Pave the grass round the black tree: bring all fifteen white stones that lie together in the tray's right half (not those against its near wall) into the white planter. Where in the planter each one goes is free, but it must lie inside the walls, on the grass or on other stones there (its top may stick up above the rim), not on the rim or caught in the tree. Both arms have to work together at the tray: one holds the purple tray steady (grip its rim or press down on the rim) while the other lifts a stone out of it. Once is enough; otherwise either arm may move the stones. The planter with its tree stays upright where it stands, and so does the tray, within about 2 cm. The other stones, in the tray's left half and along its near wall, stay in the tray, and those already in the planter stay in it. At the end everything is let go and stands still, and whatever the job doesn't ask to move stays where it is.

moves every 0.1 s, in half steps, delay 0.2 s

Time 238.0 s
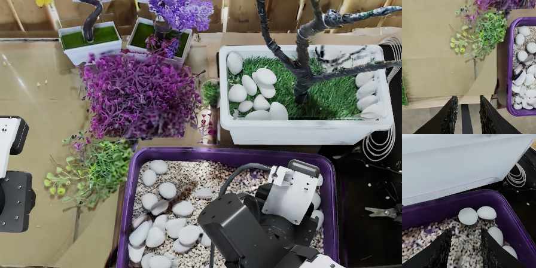C562 R535679322533551579593499462034 L444653306512592536599490492026

hold
R502496498
R502496500
R502496500
hold
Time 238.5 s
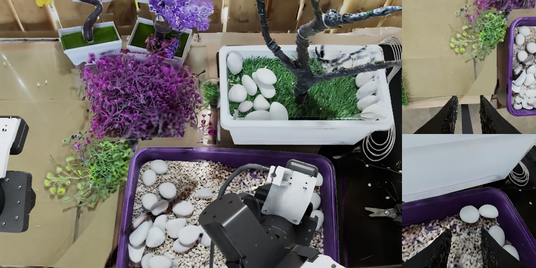C562 R535679322532552579593498464034 L444653306512592536599490492026

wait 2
R498522516505498505500
R494546534511496509500
R501560530507498505500
R500562520500498500500
R494532513
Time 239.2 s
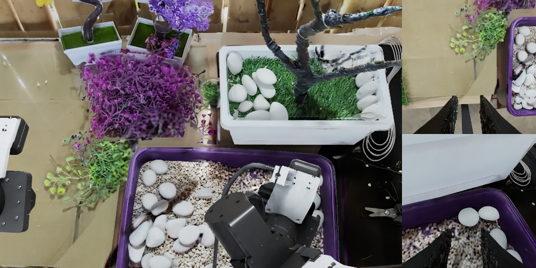C562 R537683324532551580593500463034 L444653306512592536599490492026

R495518509502498502500
R501512528500496500500
R506514551498494500500
R509516543498496500500
R499512530500498500500
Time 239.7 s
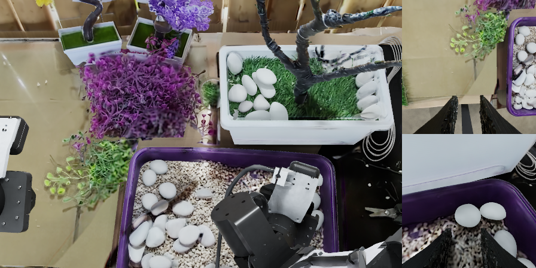C562 R538688326532552580593499463034 L444653306512592536599490492026

R494510513
R495510509
R495508509
R495508509
R495508509
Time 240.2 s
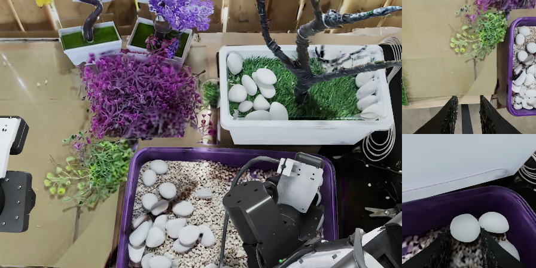C562 R540689329531552579593499464034 L444653306512592536599490492026

R495508509
R495508507
R498508502
R500508500
R500508500
R500508500498498498466
